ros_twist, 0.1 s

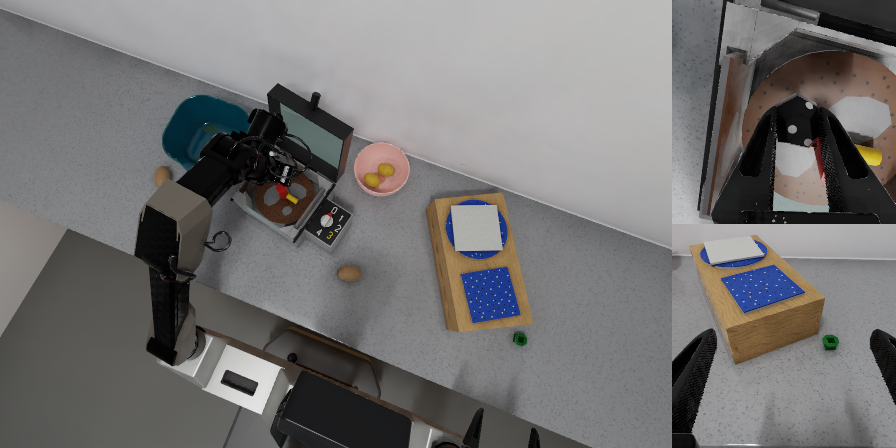R 131 -337 205, 99 4 -11, 4 -100 -1, 100. L 447 297 143, 33 2 -94, 4 -100 -1, 27. Camera 204 38 907, 22 9 -97, 38 -92 0

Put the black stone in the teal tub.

right_twist: {linear: {x: 0.000, y: 0.000, z: 0.000}, angular: {x: 0.00, y: 0.00, z: 0.00}}
right_gripper: {position: 0.100}
left_twist: {linear: {x: -0.010, y: 0.003, z: 0.055}, angular: {x: 0.00, y: 0.03, z: 0.00}}
left_gripper: {position: 0.019}
